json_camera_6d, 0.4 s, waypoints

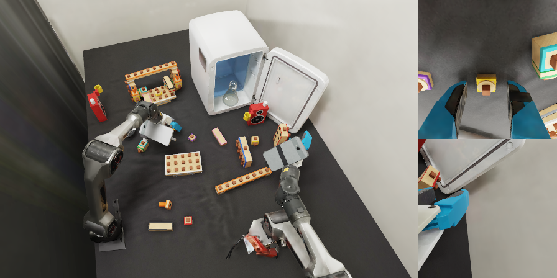R 361 -3 983, 39 -60 70, 63 -38 -68, 54. L -176 -64 1202, 16 22 96, -86 -44 25, 58. Camera 1030, 1 -51 -86
{"right": {"position": [0.361, -0.003, 0.983], "rotation": [-0.675, -0.703, -0.225, 0.626, -0.385, -0.678], "gripper": 0.054}, "left": {"position": [-0.176, -0.064, 1.202], "rotation": [-0.475, 0.871, -0.123, -0.865, -0.437, 0.247], "gripper": 0.058}}

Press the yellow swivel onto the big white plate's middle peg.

{"right": {"position": [0.362, -0.003, 0.983], "rotation": [-0.675, -0.703, -0.225, 0.626, -0.384, -0.678], "gripper": 0.055}, "left": {"position": [-0.173, -0.062, 1.210], "rotation": [-0.487, 0.866, -0.114, -0.858, -0.450, 0.248], "gripper": 0.057}}
